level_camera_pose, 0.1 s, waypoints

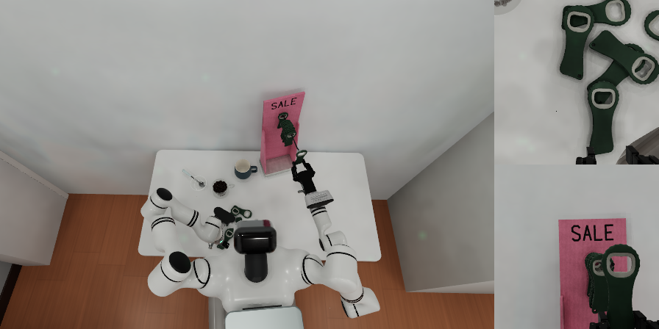R 199 1048 538, -27 0 96, 96 0 27, 35. L -137 1350 282, 1 100 4, 86 1 -51, 40. Camera 1411, -1 89 46, 100 1 0
R550762384473500596596500527035 L466838321501600504586501449040

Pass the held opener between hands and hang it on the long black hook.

R547763391473500596596500527000 L469847326503600508586501449039
